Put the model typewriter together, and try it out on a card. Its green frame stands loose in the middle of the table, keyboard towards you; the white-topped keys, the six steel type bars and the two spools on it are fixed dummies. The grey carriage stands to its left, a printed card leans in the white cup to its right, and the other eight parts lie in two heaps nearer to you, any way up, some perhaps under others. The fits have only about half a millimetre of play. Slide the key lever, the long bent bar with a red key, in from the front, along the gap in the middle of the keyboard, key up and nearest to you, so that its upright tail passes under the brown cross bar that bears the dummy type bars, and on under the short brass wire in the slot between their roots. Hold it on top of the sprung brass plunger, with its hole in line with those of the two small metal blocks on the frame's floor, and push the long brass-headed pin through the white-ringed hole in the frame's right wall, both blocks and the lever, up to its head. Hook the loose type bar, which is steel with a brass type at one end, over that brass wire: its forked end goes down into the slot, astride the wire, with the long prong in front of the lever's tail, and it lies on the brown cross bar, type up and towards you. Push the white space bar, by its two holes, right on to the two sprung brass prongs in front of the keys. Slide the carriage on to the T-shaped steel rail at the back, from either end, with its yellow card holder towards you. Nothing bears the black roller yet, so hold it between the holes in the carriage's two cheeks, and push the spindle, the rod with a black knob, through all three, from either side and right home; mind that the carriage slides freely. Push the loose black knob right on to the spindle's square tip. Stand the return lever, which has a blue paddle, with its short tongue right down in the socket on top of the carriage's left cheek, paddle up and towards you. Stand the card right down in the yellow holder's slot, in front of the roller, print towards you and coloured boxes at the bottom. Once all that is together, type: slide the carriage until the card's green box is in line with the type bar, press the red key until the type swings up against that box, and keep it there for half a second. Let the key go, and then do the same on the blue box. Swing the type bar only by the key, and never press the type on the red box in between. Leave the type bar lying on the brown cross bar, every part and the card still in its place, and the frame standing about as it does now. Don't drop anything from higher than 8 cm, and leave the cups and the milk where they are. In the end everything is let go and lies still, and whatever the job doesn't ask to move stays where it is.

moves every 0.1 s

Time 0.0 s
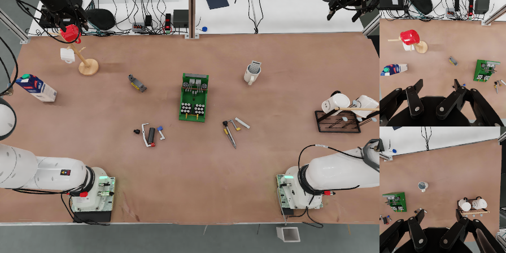C569 R644644417500600498600500490089e638597303 L384653415505600502600495502089e375595294

R495505497500499500460 L503506496500503500460
R490511494500499500460 L506512492500505500460
R477525485501497500460 L514529482501512499460
R465536478502495500466 L522542472501519499460
R453548466503494500480 L530556459502525498468
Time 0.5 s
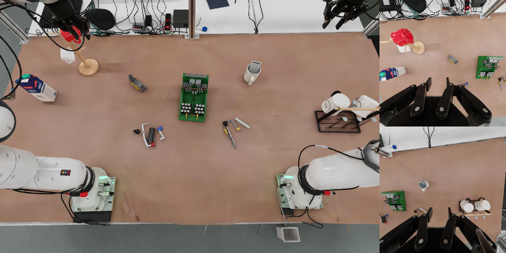C569 R638652416500600497600500494044e637596300 L387662413505600501599495491038e375594292

R446555456503493500491 L535564449502529497474
R443558450503493500500 L537567443503530497491
R443560447504494500500 L536568440503531497500
R445560448504494501500 L536568440503531497500
R446560449504494501500 L536568441503531496500
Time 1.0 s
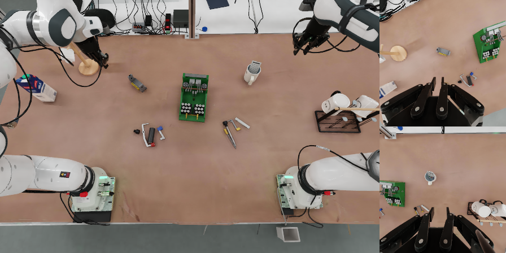C569 R616675403500600498600500506039e635593287 L401689397507600499589493455020e376593282

R446560450504494501500 L536567443504531496500
R445559452504495502500 L535567444504532496500
R444559454504495502500 L535566445504532496500
R444558455504495502500 L535566446504531496500
R445557456504495502500 L535565447504531496500
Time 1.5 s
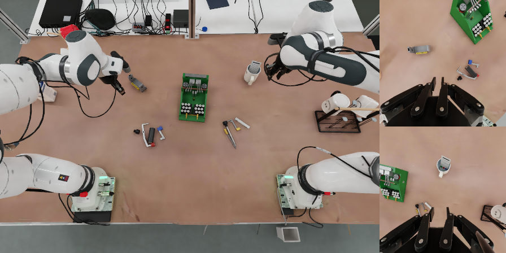C569 R595699387500600500599500517039e633593281 L415717378510599499564493424020e377593280

R445556456504495502500 L535566449504531496500
R445556457504494502500 L536568451504531496500
R445558459504494502500 L536571453503531496500
R444560462503494502500 L533566459503528497500
R442563464502495502500 L529561464502525498500
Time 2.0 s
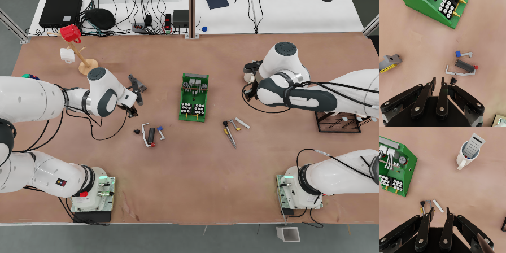C569 R574721371499600504596500527039e629593282 L427741360514599499531495405020e381593286

R442564465501495501500 L521544476502518499500
R441565466501494501500 L515530485501513499500
R445562470502494500500 L509515493501507499500
R449558472502494500500 L505505498501504499500
R460545480501496501500 L504499500
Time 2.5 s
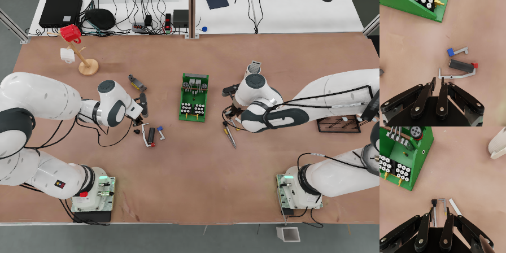C569 R555744357498600506593500536039e620597296 L431752355514599498518496402020e387596295

R468532487 L504498501
R479516497 L504498500
R486506504 L504498500
R491500506 L504498500
R494498506 L503498500
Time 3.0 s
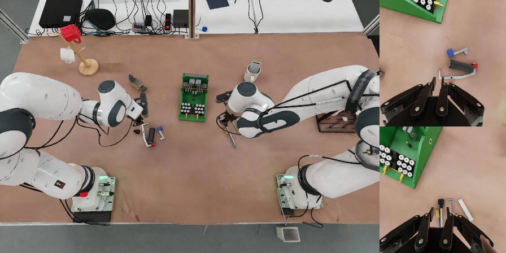C569 R550750354497600504593501537039e616600303 L431751355514599499517496402020e387596295

R495498505 L502499500
R496499504
R496499504
R497500502
R498501501
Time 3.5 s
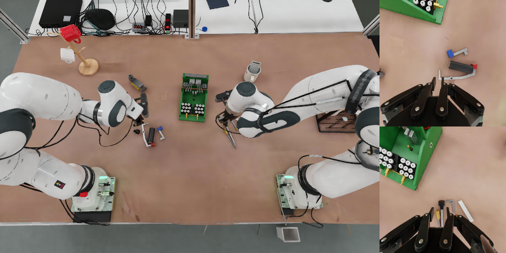C569 R549750355497600506593500537039e616600303 L432751355515599499517496402020e387596295

hold
hold
hold
hold
hold
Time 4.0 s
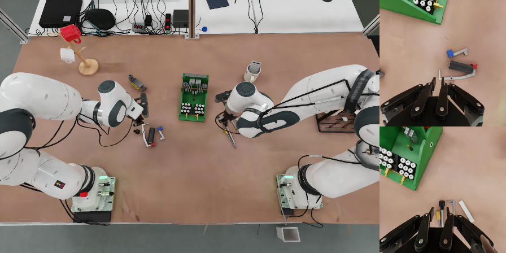C569 R549750355497600506593501537039e615600304 L432751355515599499517496402020e387596295

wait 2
R501503501 L500503500
R501506501 L501506500
R501515502 L503515500
R501522503 L504523500
R500527503 L505530500
R500528503 L506534500
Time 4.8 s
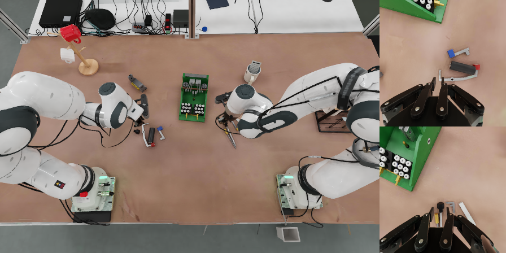C569 R549754356497600507593500537039e614602307 L432754355515599500517497402020e388597297

R498524503 L507531501
R498518502 L507526502
R498511502 L506520502
R498506501 L505514502
R499502501 L503510502
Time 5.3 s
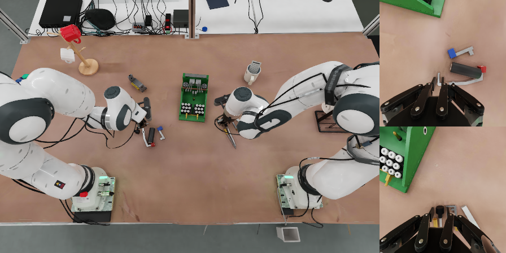C569 R549762357497600506593501537039e610606313 L434761355515599500517497402020e393600305

L502507502
L502506502
L502506502
L501506501
L501506501
L500505501
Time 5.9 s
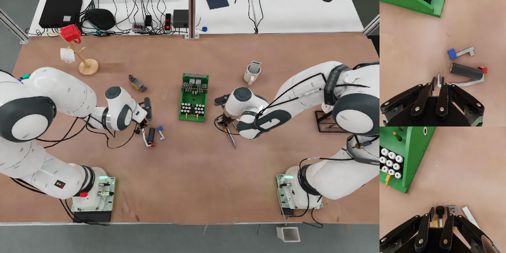C569 R549762357497600506593501537039e610606313 L434762355515599499517497402020e393601306

L500503501
hold
hold
hold
L500498499
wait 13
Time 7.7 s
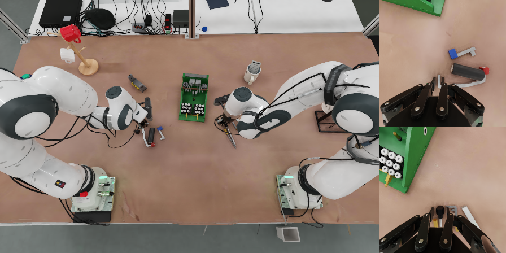C569 R549762357497600506593501537039e610606313 L434763356515599499517496402020e393602308

R500499500501500499461 L499498500499500499480
R500499500501500499461 L499498499499500499480
R500499500501500499462 L499499499499500500481
R500498500500500500476 L499499499499500500495
R500498500500500500476 L499500499499500500495
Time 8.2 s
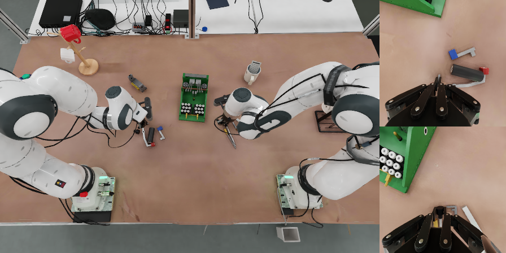C569 R549762357498600507593500537024e610606313 L435763356515599499517496402006e393601308

R501498500500501500476 L499500499499500500495
R501494500 L498498498
R501490500 L498495498
R501481502 L497489497
R503474502499503500490 L496483496
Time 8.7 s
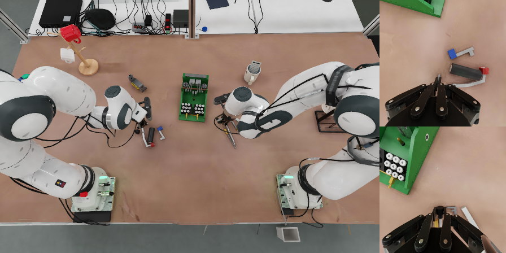C569 R548759358497600508593500536024e611605311 L434762355516599498517495402006e392601306

R505473514498513499490 L495475496
R508474526497521499490 L495469497
R510484548497535500490 L495470498
R510494565497546500490 L495472499
R510506574497551501490 L496481499
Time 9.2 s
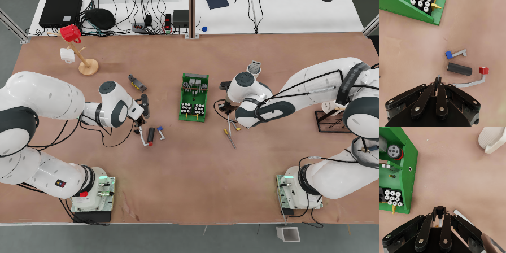C569 R552750373500600510600500500024e614603310 L434752354517599497516495401006e388596296

R507516575496552501490 L497489500
R501528560496542501490 L498496500
R496536545495533501490
R492539525495520501490 L499502502
R491537510495511500490 L499501502
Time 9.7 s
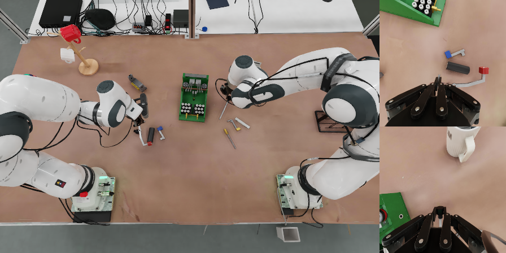C569 R556754393503600509590501456024e610610319 L433750354516599498517495402006e386595293

R491531502496505500490 L500501502
R492524499497503501490 L501501501
R493518499497502501490 L502501500
R495515500498501501490 L503501500
R495513501 L502501500
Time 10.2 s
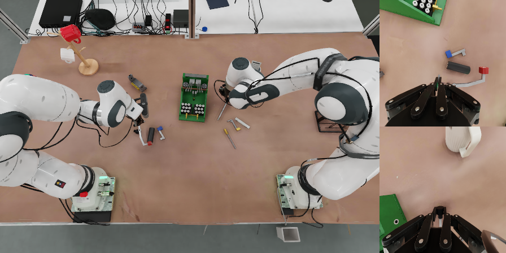C569 R555758393504600508589500454024e608613322 L433750354515599498517495402006e386595293

R495513501 L501501501
R495513501 L501501502
R495513501 L501501502
R495513501 L501501502
R496510501 L501501501
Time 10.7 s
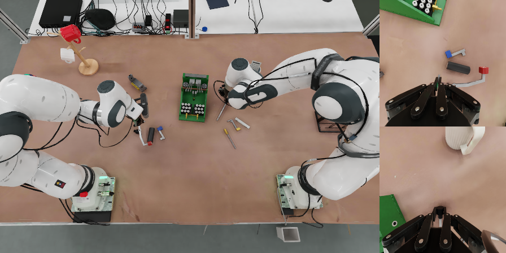C569 R554761393504600507588499453024e607614323 L433750354515599498517495402006e386595293

R497506501 L501501501
L501501501
L501501501
R501498499 L501501501
R502498499
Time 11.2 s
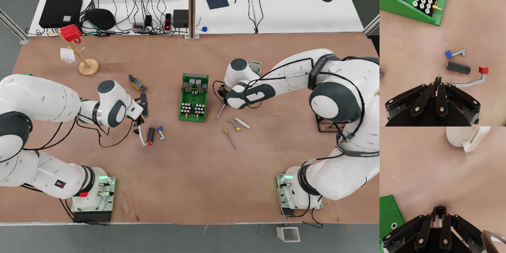C569 R553762394504600506588500452024e606615324 L433750354515599498517496402006e386595293

R502498499
R502498499
R502498499
R501498499
R501498499
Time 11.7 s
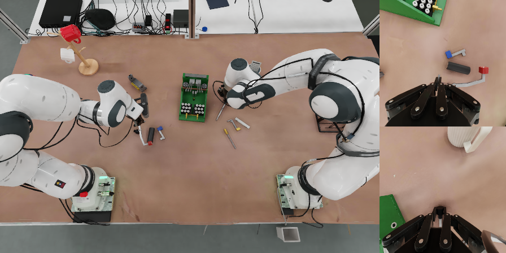C569 R553762394503600506588500453024e606615324 L433750354515599498517495402006e386595293

R501498499
R501498499
R501498499
R501498499
R501498499
R501498499
R501498499
R501498499
R501498499
R501498499
R502499499
R502499498
R502500498
R502500498
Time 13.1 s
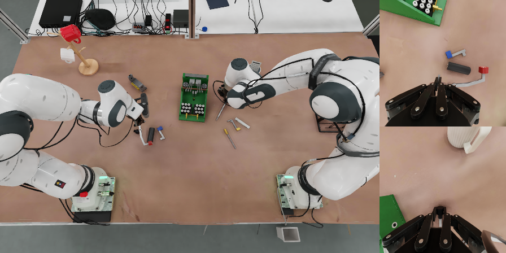C569 R553762394503600506588500453024e606615324 L433750354515599498517495402006e386595293

R501500498
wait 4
R499498499
R498496498
R495494492
R492492485
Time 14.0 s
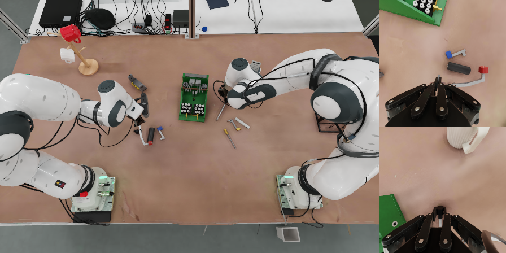C569 R553761393503600506589500454024e606614323 L433750354515599498517495402006e386595293

R486492475
R482493468
R481496465
R481499465
R485502472500503500490
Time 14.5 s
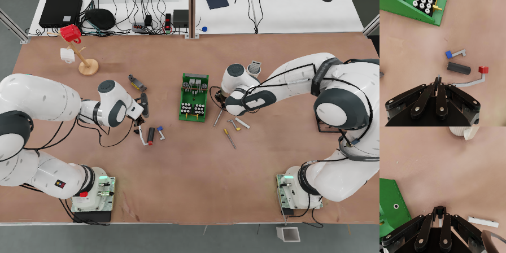C569 R548759383504600506590499455024e605612319 L433750354515599498517495402006e386595293

R488504480500503500490
R492506488500503501490
R493507494501503501490
R494506497501503501490
R493506498501503501490
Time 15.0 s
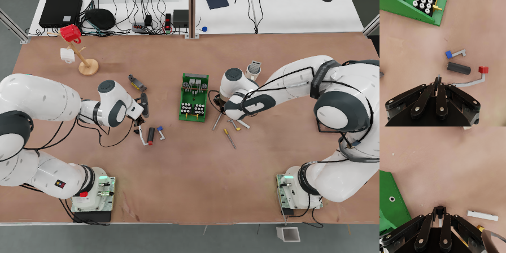C569 R547760378504600505589498455024e604611317 L433750354515599498517495402006e386595293

R493505499501503501490
R493505500501503501490
R493505500501503501490
R493505500501502501490
R493505500
R495505500
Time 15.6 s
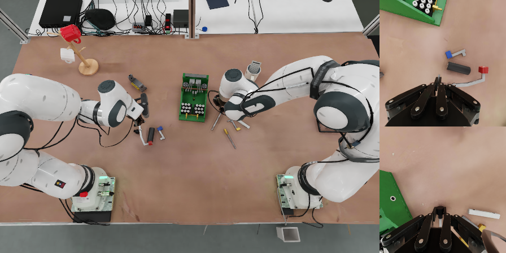C569 R546760378503600505588499453024e604611317 L433750354515599498517495402006e386595293

R497505501
R499505503
R500503503
R500501504
R500500504
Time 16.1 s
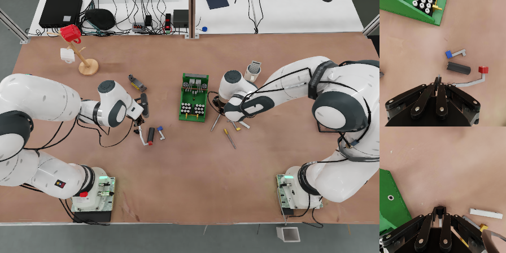C569 R545762377503600505588499453024e603612318 L433750354515599498517495402006e386595293

R499499504
R499499504
R500499503
R501500502
R502501501
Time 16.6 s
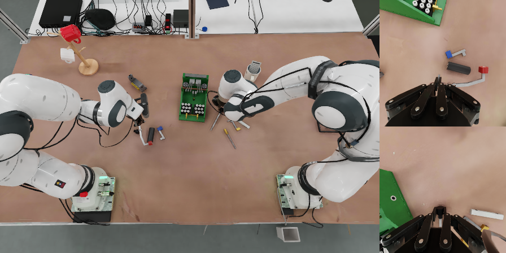C569 R545761378503600506588500453024e603612318 L433750354515599498517495402006e386595293

hold
hold
hold
hold
hold
R500499499500500500514 L505498500499494500495
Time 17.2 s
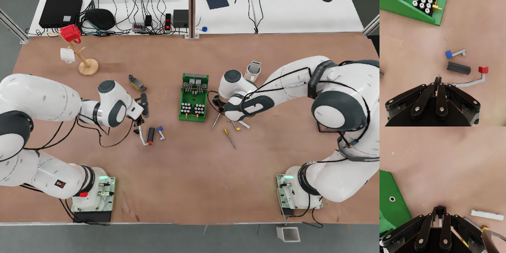C569 R545762378503600506588500453024e603612318 L433750354515599498517495402006e386595293

R500499499500500500514 L509495501498488499495
R500497499500500500514 L523489501495472498495
R500496499500500500509 L536483502493458497495
R500488499 L550476503490444495495
R500481498 L559471501487435494495
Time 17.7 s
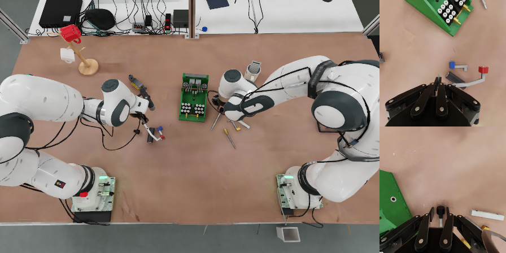C569 R545761379503600506588500453038e604612318 L441747355518598500557489418006e387595293

R497469496500499503500 L563469500485431494495
R495458494500497506500 L565467499483428493495
R487449491499493515488 L563468499482429493495
R492458489498493514488 L549474499485445494495
R490457488499490520488 L549474499483444494495
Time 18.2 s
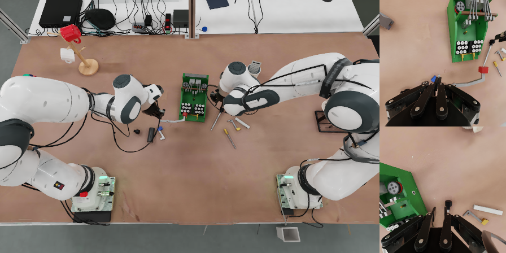C569 R539751380494600505590508456027e608608316 L459739356525597501595476480006e389595291

R486461488501488525500 L549475499482443494495
R487467488502488524500 L541479499485454495495
R488469490504488525500 L547478499483451495495
R492473492505490521500 L534486498487465496495
R490472493506490523500 L542484499483456495495
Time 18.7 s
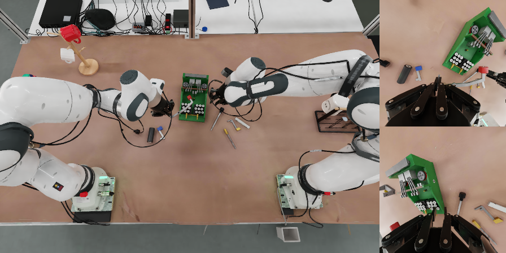C569 R529738377460591501587539470026e618604314 L474730357530595503585472545006e390595290

R492474494507491521500 L533490499486468496495
R490473494507490523500 L543486499483458495495
R491477495507492520500 L535491499486469496495
R486478495508491523500 L544488499482458495495
R486483494506492521500 L535492499485469496495
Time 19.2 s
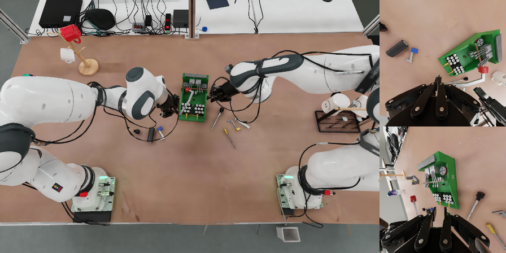C569 R523727377437578502576562482026e626603315 L483725357534594503558476578006e391596290

R478478493507490527500 L544488500481459495495
R481482497505493523500 L535493500485470497495
R476477499507493527500 L537492500484467496495
R473474499508493529500 L538491501484466496495
R475477498507494526500 L532494501486472497495
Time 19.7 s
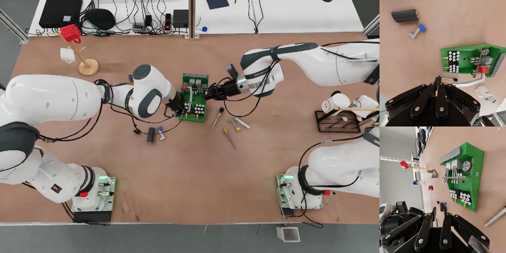C569 R516718375416555498555583496026e635605321 L493720357538593503519489598006e393596292

R481483498505496521500 L526496501489480498495
R489492499503499513500 L518500502493488499495
R493497497502500507500 L512502502495493500495
R496500496501501503500 L509503502496496500495
R497501495 L508503502497498500495
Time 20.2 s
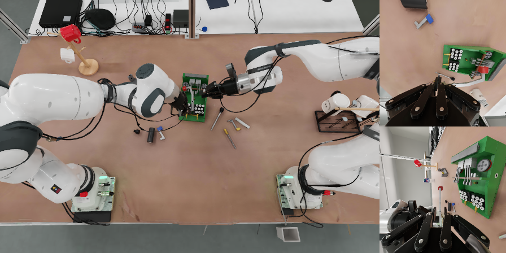C569 R512713376408540496540592501026e641610328 L498719357540592503503496600006e395597293

R498502495 L508503502497498500495
R500503496 L508503502497498500495
R501504496 L507503501497498500495
R502505496 L506503500
R502506496 L503502500
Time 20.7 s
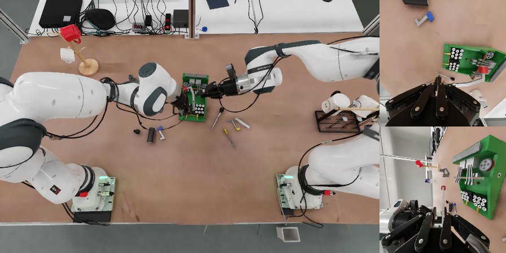C569 R511713375408538497538592502026e641610328 L500719357539592502501498600006e396598295

R502505497
R502504498
R501502500 L499498499
L499498499
L499498499
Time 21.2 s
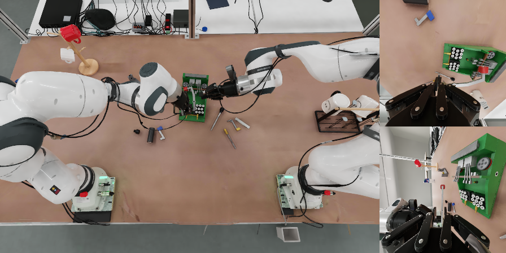C569 R511714375408539497539592502026e641610328 L500720357539592501501498600006e396598295

L499498499
L499498499
L499498499
L498498499
L498498499
L498498499
L498498499
L498498499
L498498499
L498499499
L498500499
L498501499
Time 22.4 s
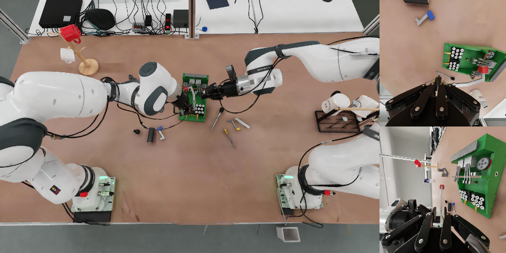C569 R511714375408539497539592501026e641610328 L500719357540592501500499600006e396598295

L498501499
L498501499
hold
hold
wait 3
R498501500500500500495
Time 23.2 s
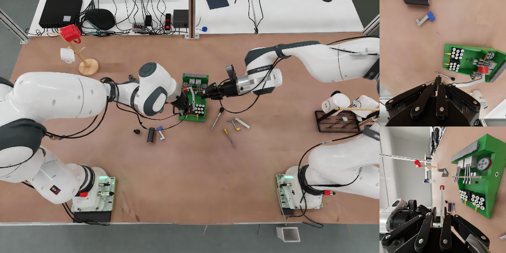C569 R511714375408539497539592501026e641610328 L500719357539592501500499600006e396598295

R497502500499500500495
R493504500499499500495
R489506499498499500500
R484508499498498500500
R483511499497498500500
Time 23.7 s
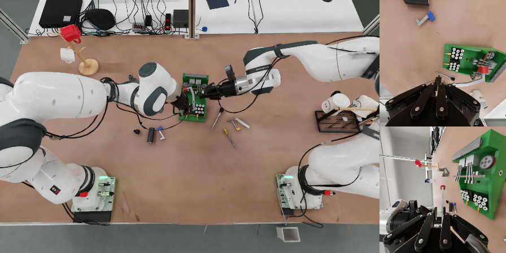C569 R509714375408538497538592500021e641612330 L500719357539592501500499600006e396598295

R485512500497498499500
R487512500498498499500
R489511500498498499500
R490510500498497499500
R492510500499497498500
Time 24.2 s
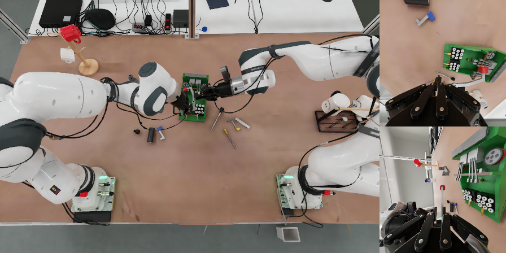C569 R505716375407537495537593498021e639615334 L500719357539592501500499600006e396598295

R492509500498497498500
R492509500498498498500
R494508499498498498500
R495507499498498498500
R497507499499498497500
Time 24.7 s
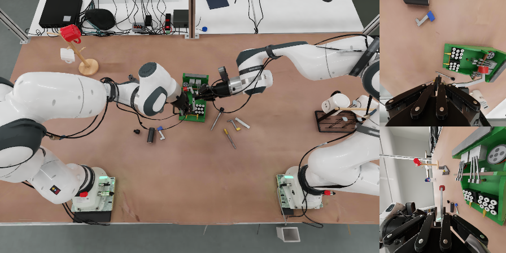C569 R503717375407536494536593498021e638617336 L500719357539592501500498600006e396598295

R498506499499498497500
R499506499499498497500
R499505498499498497500
R499504499
R499502499
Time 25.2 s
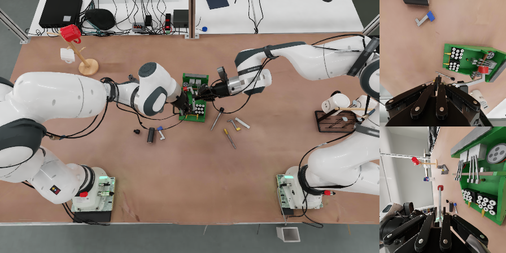C569 R502718375408538493538593498021e637618336 L500719357540592501500498600006e396598295

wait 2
R502499500
R503499500
R503499500
R502499499
R502499499
R502499499
R502499499
R502499499
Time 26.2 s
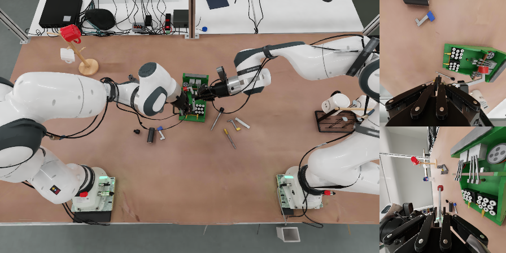C569 R502719375408538492539592498021e637618336 L500719357540592501500498600006e396598295

R502500498
R502500498
R502501497
R501501497
R501501498
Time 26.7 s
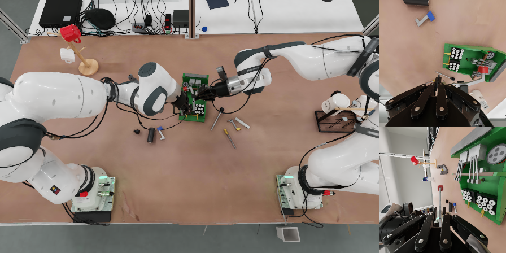C569 R502719375408539492539592498021e636617336 L500719357540592501500498600006e396598295

hold
hold
R500499500499500501480
R500499500499500501480
R500499500500500501480
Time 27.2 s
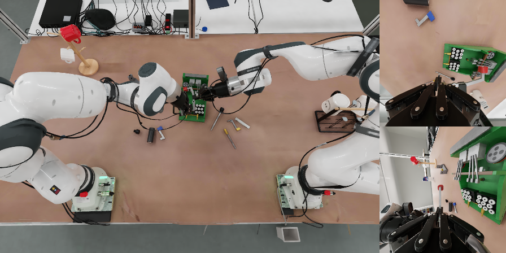C569 R502719374408539492539592497006e636617336 L500719357539592501500498600006e396598295

R500499500500500501494
R500499500500500501494
R500499500500500501494
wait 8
L500500501500500501514
L500500501500500501514
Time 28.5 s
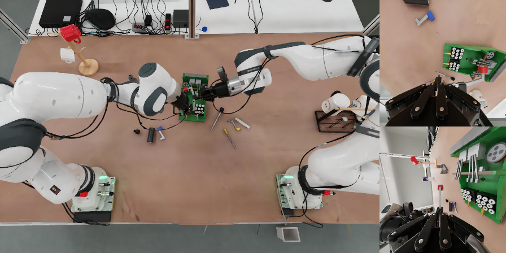C569 R502719374408538492539592497006e637617336 L500719357540592501501498600011e396598295

L500500501500500501514
hold
hold
hold
hold
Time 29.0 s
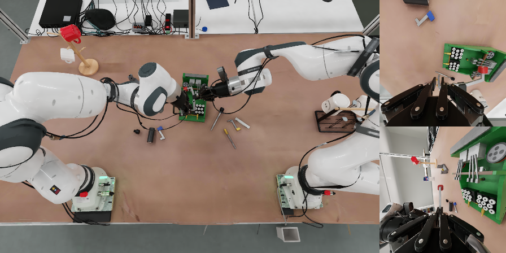C569 R503718374408538492538592497006e637617336 L500719357540592502501498600020e396598295

hold
hold
hold
hold
L500499499
